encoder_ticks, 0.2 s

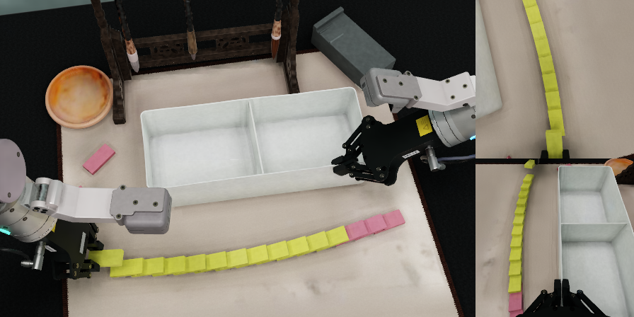R joints 62 40 -80 -54 39 -8 65, 490 -141 69, 0 76 -64, 100 0 0, 2. L joints -73 45 95 -85 -10 24 -63, 419 184 44, -4 -24 -97, -98 19 0, 19. Camera 161 35 804, 44 -6 -90, -13 -99 0
2758,2498,1132,1436,2487,1961,2792,2,1214,2563,3129,1077,1934,2321,1335,19

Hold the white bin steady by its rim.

2758,2498,1132,1436,2487,1961,2792,0,1169,2521,3131,1082,1958,2301,1293,6
